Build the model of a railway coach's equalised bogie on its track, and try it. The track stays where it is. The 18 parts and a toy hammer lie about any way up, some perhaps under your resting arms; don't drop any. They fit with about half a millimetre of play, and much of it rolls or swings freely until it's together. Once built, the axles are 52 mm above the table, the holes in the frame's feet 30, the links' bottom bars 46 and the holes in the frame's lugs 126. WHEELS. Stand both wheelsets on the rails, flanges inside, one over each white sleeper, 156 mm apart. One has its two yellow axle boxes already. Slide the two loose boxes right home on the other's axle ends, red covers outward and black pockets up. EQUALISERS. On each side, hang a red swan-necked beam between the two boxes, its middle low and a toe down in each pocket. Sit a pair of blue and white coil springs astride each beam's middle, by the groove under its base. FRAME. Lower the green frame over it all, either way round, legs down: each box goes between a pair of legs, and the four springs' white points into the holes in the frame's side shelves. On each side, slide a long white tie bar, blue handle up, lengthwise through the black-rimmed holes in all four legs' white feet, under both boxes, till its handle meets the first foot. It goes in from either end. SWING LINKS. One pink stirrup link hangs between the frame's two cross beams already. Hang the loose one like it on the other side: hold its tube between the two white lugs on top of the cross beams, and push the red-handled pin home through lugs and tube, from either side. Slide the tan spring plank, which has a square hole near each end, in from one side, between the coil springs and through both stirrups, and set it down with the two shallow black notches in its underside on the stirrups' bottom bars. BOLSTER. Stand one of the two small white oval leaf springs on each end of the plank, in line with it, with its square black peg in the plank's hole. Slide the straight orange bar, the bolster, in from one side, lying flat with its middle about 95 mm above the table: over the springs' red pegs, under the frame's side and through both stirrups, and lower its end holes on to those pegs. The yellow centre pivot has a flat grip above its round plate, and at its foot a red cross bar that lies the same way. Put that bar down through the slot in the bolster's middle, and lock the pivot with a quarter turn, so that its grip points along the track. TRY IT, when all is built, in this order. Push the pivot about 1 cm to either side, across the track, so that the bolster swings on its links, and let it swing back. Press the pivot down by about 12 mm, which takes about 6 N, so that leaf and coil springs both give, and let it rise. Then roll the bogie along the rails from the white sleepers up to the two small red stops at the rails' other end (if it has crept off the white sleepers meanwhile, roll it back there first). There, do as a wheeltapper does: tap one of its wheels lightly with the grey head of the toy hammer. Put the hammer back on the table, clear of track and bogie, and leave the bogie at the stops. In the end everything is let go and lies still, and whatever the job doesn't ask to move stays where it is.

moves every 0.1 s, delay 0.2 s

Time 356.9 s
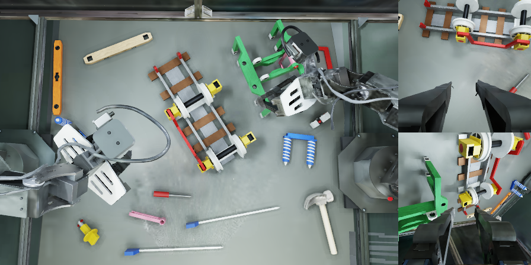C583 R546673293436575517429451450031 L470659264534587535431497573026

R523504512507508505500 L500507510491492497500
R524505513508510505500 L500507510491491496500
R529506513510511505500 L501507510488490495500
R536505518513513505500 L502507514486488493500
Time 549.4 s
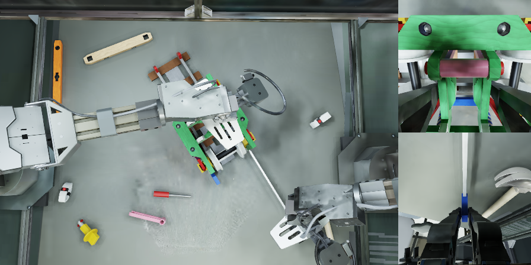C583 R571700213526587457586500552008 L514688278500600501448500585053

R498501503
R498501504
R497502505
R496501506
R497501505
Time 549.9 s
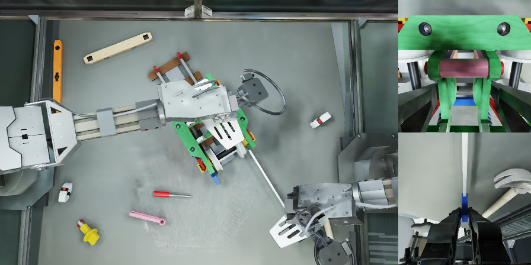C583 R571700214526587457586500552008 L514688278500600501448500585053

R497501506
R496501506
R496501505
R497502505
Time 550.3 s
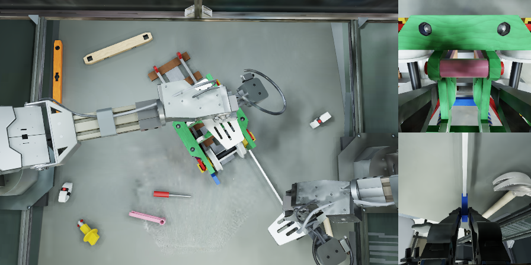C583 R570700216526587457586500552008 L514688278500600501448500585053

R497501505
R498501504
R499501503
R499502502
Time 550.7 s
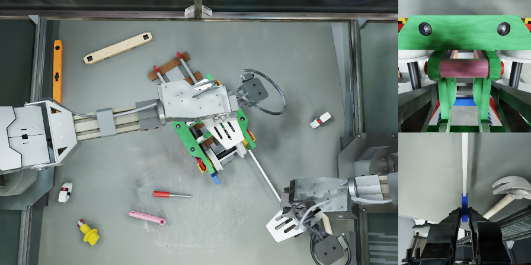C583 R569700217526587457586500551008 L514688278500600501448500585053

R499501502
hold
hold
hold
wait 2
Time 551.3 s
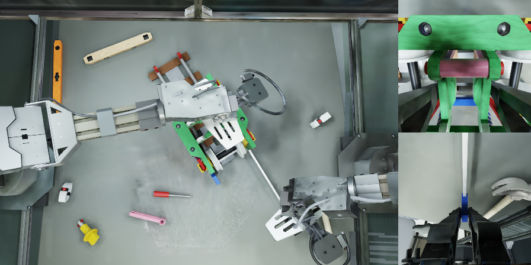C583 R569700217526587458586500552008 L514688278500600501448500585053

R500500502500499500508
R498500504
R498500505
R497499506
R498500505
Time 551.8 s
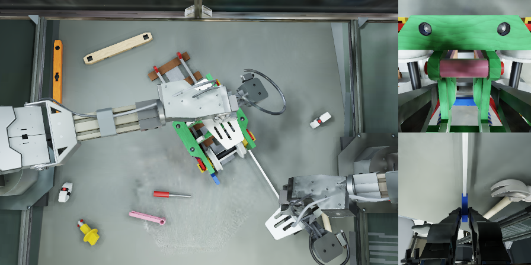C583 R569700218526587458585500552009 L514688278500600501448500585053

R497500505
R497500505
R498499503
hold
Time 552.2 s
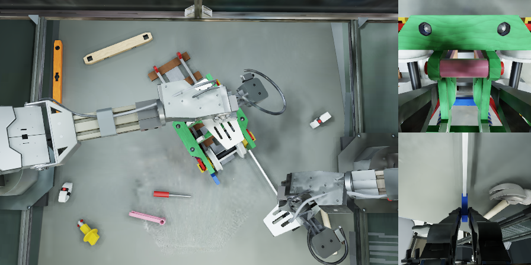C583 R568700220526587458585500553009 L514688278500600501448500585053

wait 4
R499500501
R497500503
R497501505
R497501505
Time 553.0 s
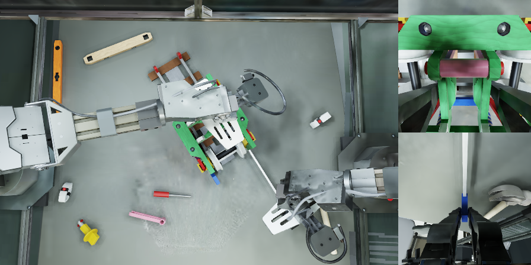C583 R567700221526587458585500552009 L514688278500600501448500585053

R498500504
R497500505
R497500505
R498500504
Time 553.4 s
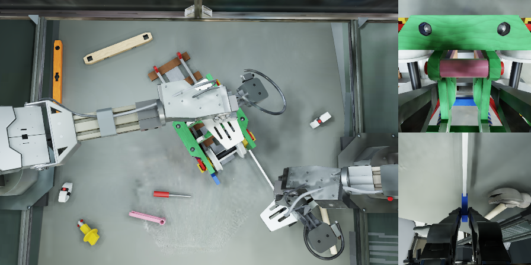C583 R566700223526587458585500552009 L514688278500600501448500585053

R498500504
R497500504
R497501505
R498501505
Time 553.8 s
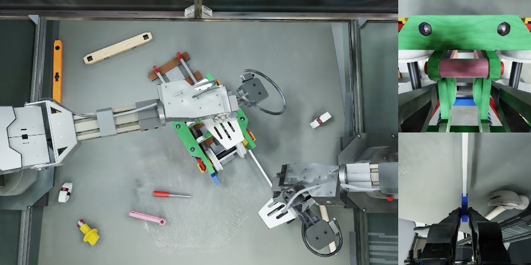C583 R565700225526587458585499552009 L514688278500600501448500585053

R497500504
R497500504
R497500505
R498501505
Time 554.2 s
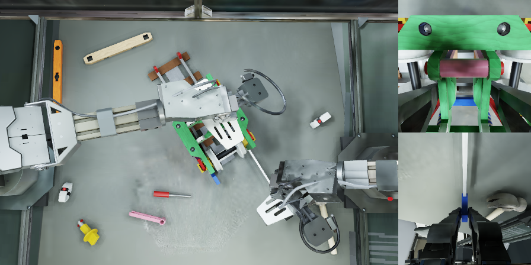C583 R564700226526587458585499552009 L514688278500600501448500585053

R498501504
R498500504
R497500505
R497500504
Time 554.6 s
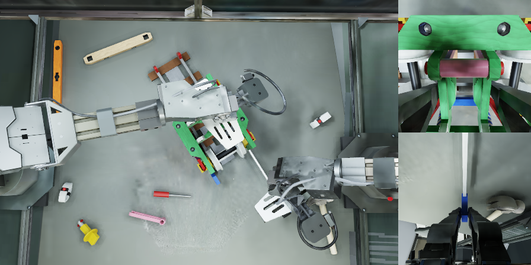C583 R563700228526587458585499552009 L514688278500600501448500585053

R499500502502500501500
R500500500504500503500
R500500500509500505500
R501500500512499507500
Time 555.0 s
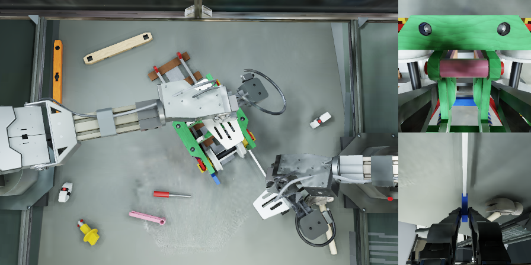C583 R562700229525589461586499552009 L514688278500600501448500585053

R502500500514499509500
R502500499515499510500
R502500500516498511500
R502500501516498511500
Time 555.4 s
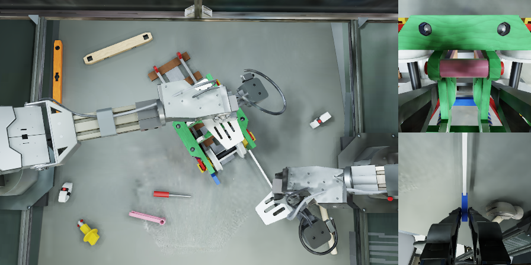C583 R561700229517595474586499551009 L514688278500600501448500585053

R502501501516498511500
R502501502516499510500
R501501501515498510500
R502501501515498510500
